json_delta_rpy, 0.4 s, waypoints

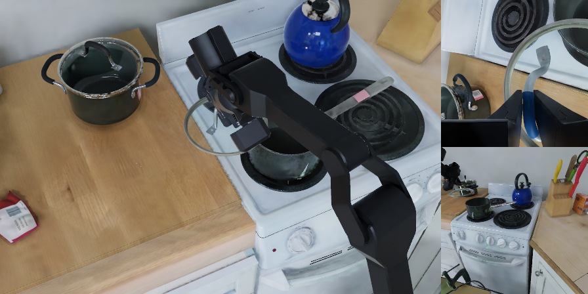R 541 41 180, 63 -20 -75, -78 -21 -59, 7. Camera -108 353 918, 58 -27 -77, -43 -90 0

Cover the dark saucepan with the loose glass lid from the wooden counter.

{"arm": {"position": {"x": -34.3, "y": -98.2, "z": -2.3}, "rotation": {"roll": 0.2, "pitch": -0.6, "yaw": -9.2}, "grip": 0.00}}
